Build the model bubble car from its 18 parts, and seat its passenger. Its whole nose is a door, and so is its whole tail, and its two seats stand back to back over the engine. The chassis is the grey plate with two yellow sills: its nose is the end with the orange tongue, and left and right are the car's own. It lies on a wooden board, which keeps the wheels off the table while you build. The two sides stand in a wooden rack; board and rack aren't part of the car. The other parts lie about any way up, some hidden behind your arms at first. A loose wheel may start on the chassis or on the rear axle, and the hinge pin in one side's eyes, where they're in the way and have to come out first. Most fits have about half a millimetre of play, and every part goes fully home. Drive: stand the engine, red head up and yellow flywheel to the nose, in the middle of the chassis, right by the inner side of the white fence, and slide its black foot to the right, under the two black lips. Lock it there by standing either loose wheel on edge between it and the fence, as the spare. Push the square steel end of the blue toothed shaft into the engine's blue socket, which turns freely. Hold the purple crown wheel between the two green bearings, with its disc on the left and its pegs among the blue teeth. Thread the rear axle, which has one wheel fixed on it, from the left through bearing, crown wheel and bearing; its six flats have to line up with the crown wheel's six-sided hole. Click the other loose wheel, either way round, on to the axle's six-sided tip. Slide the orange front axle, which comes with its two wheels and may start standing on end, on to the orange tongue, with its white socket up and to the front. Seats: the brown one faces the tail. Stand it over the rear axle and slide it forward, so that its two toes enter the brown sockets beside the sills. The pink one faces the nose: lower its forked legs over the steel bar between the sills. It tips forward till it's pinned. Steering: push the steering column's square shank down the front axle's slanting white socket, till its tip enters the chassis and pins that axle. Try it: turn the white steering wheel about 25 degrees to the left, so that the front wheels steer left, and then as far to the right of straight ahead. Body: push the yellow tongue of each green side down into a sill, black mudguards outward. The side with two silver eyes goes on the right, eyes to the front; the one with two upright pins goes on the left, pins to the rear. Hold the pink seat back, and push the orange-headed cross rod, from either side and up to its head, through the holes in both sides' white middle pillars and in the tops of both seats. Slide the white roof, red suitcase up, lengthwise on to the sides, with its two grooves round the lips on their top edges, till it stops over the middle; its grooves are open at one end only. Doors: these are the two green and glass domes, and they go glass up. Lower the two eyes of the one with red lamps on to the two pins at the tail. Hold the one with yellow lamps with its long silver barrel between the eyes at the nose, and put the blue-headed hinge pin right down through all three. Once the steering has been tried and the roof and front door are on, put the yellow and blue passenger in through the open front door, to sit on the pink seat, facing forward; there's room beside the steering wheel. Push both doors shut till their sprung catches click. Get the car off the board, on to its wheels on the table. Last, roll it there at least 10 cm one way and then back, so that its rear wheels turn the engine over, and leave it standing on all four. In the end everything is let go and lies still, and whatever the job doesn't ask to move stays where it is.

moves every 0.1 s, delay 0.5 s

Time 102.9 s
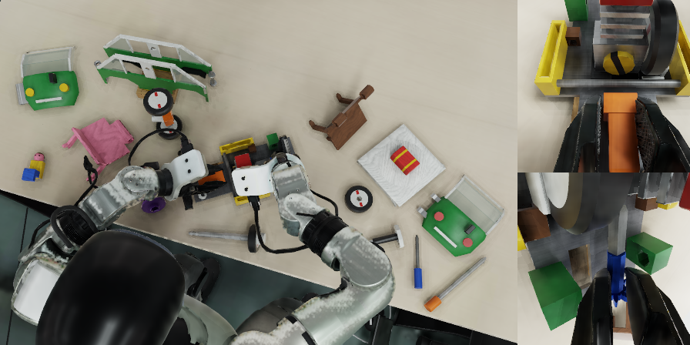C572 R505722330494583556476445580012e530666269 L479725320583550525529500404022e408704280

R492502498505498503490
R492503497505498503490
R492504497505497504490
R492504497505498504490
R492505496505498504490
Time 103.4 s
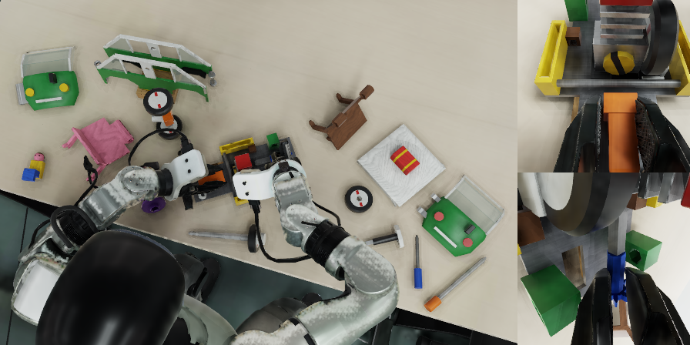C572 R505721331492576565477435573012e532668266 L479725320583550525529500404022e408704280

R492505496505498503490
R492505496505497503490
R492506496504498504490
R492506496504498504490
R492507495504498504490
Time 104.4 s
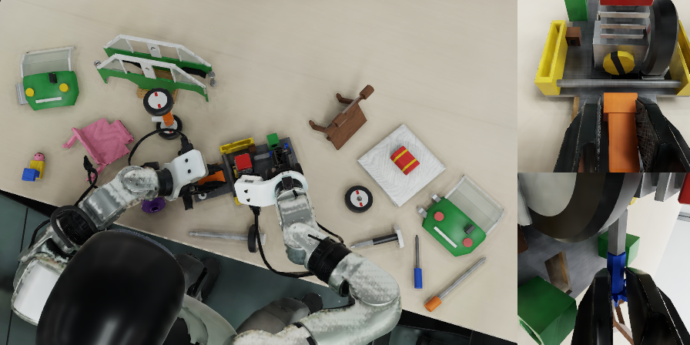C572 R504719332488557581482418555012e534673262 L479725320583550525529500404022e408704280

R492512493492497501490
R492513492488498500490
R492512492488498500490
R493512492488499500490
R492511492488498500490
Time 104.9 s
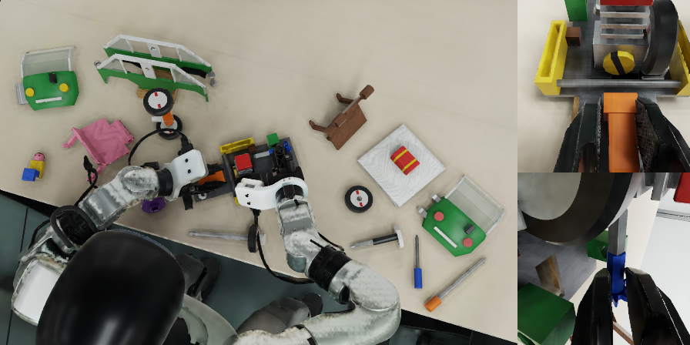C572 R504718333486546588485412544012e534675260 L479725320583550525529500404022e408704280

R492511492488498500490
R492510493488498500490
R493509493491499501490
R493508494494498502490
R492507494496498502490
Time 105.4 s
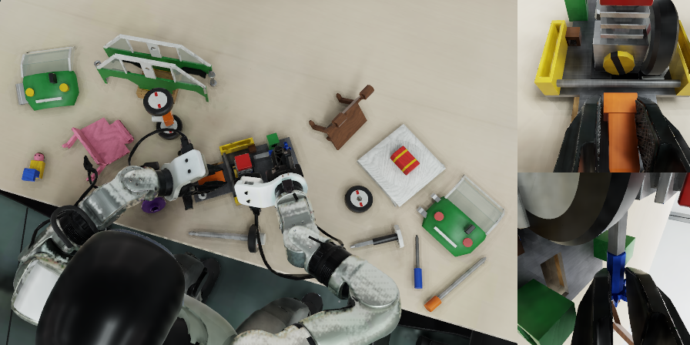C572 R504719332487556582482417553012e534673262 L479725320583550525529500404022e408704280

R492507494496498502490
R492507494496498502490
R492507494496498502490
R492507494496498502490
R492507494496498502490
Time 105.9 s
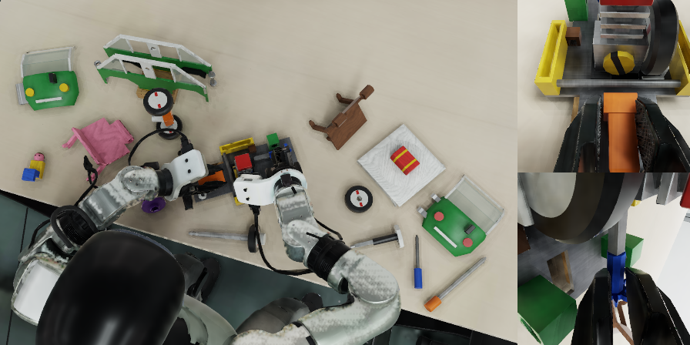C572 R504720332489561578480422559012e533672263 L479725320583550525529500404022e408704280

R492507494496498502490
R492507494496498502490
R492507494496498502490
R492507494496498502490
R492507494496498502490
R492507494493498501490
R492507494491498500490
R492507494490498500490
R492507494490498500490
R492506495489498500490
R492506495490498500490
R492506495490498500490
R492506495490498500490
R492505495490498500490
R492504495490498500490
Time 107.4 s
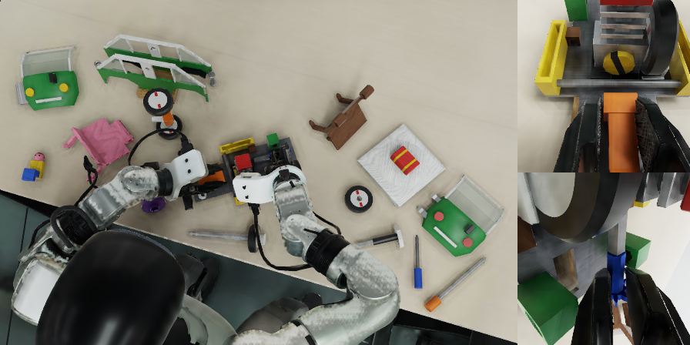C572 R504721331491569572479428566012e533670265 L479725320583550525529500404022e408704280

R492504495490498500490
R492504496491498499490
R492503496491498499490
R492502497491498500490
R491502497493497501490
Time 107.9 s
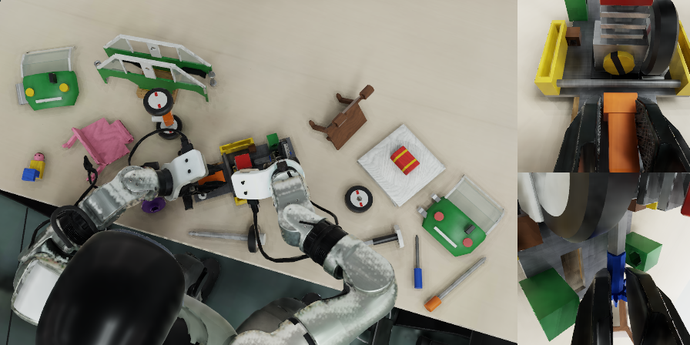C572 R505722331493577563477437574012e531668267 L479725320583550525529500404022e408704280

R492501498496497501490
R492501498498497501490
R491500498499497502490
R491500498499498502490
R491500498499497502490
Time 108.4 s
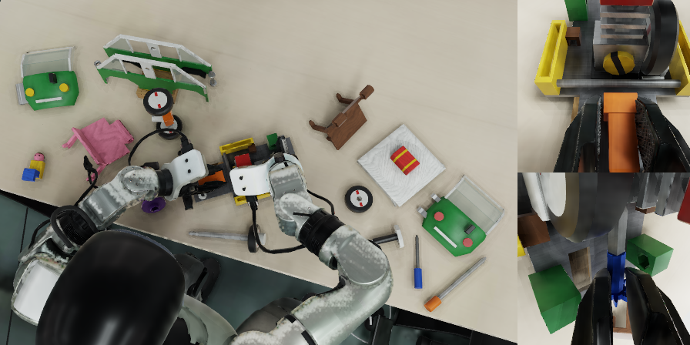C572 R505723330496584554476447581012e530666270 L479725320583550525529500404022e408704280

R492500499499498502490
R493500499
R496500500
R497500500
R497500500
R498500500
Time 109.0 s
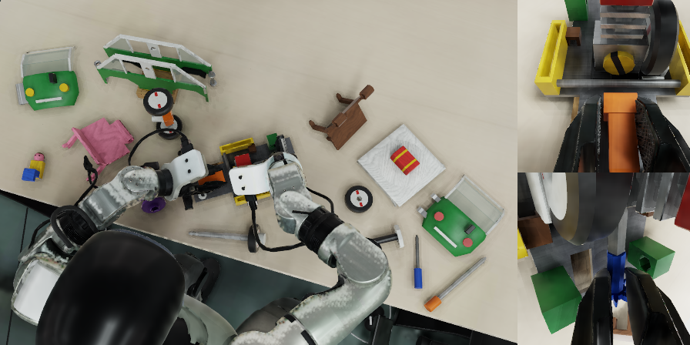C572 R504723330496585552475449582012e529666270 L479725320583550525529500404022e408704280

hold
hold
R500500500
R502500500
R505500501
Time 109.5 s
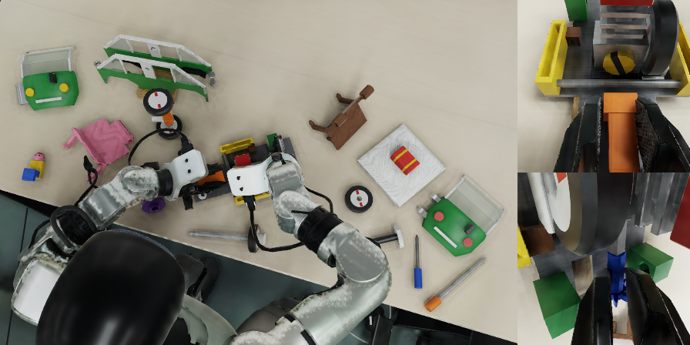C572 R503723329495586551475449582012e529666270 L479725320583550525529500404022e408704280

R507500502
R509500502
R509500502
R509500502
R508499502500502498490
R508499501
R508500501500502498490
R508499501501502498490
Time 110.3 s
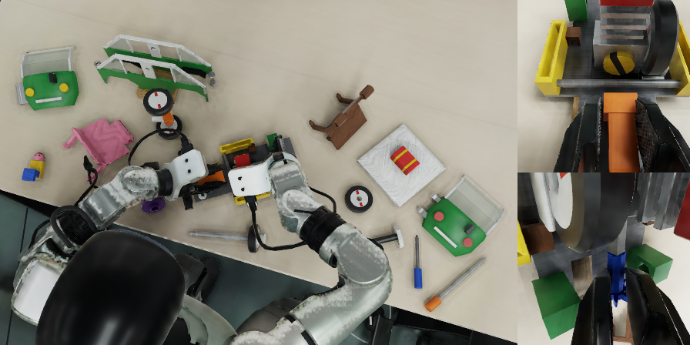C572 R503723329492586551473449582012e529666270 L479725320583550525529500404022e408704280

R507499501501502498490
R506500501
R507500501
R505500501
R503500500
R503500500
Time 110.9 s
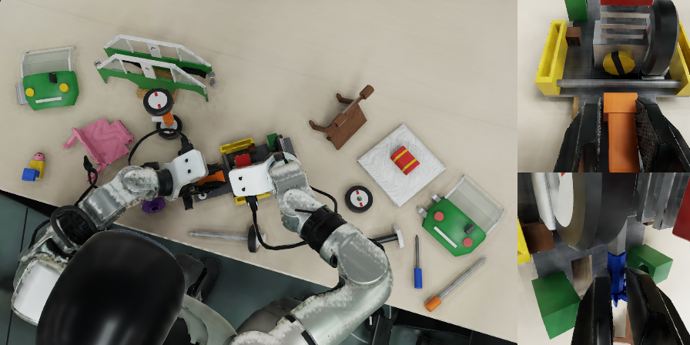C572 R503723329492586551473449582012e529666270 L479725320583550525529500404022e408704280

R503500500
hold
hold
hold
R499500499497500500490
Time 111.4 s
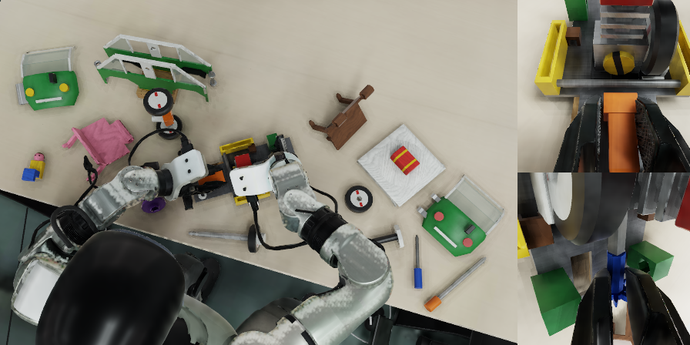C572 R504723330493586551473449582012e530666270 L479725320583550525529500404022e408704280

R500500499495500500490
R499500499494500500490
R496500499494500501490
R495500499494500501490
R495499499494500502490
R495499499496499502490
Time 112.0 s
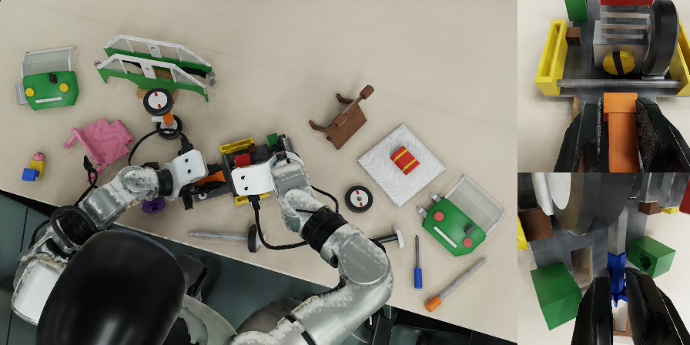C572 R505723330495586550473450582012e530666270 L479725320583550525529500404022e408704280

R494499500498499502490
R494499500
R494499500
R494499500
R494499500
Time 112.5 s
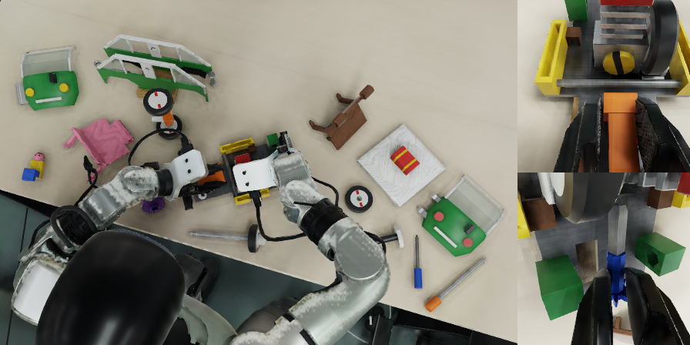C572 R506723329496590543474458587012e528665271 L479725320583550525529500404022e408704280

R495499501
R496499501
R497499501
R497498501
R498499501
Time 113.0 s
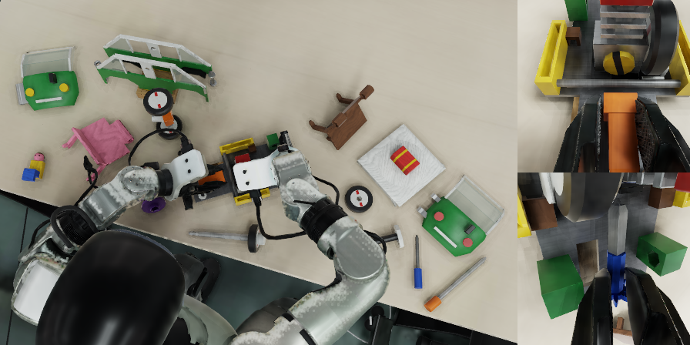C572 R506723329496591542475459587012e528664272 L479725320583550525529500404022e408704280

R498499501
R499499501
hold
hold
hold
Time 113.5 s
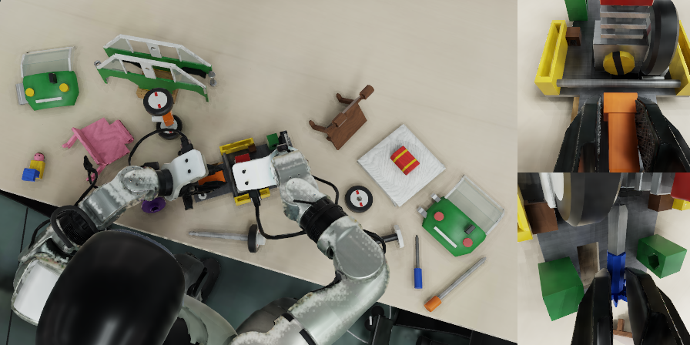C572 R506723329495591541475459588012e528665272 L479725320583550525529500404022e408704280

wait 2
R499499501
R498498501500499500490
R497498501500498501490
R496498502
R497498502
R500498502
R500497502
R500497502
R501498502
R501498502
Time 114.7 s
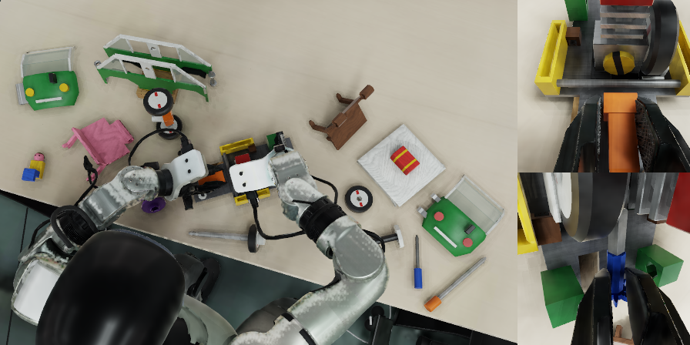C572 R504723328493591540473460587012e528665272 L479725320583550525529500404022e408704280

R500498502
R500498502
R500498502
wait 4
R499499500500501501490
R498499500501501501490
R498500500502501501490
R497500499503500501490
R498501498
R497502497
R496502497499499500490
R494502497498499500490
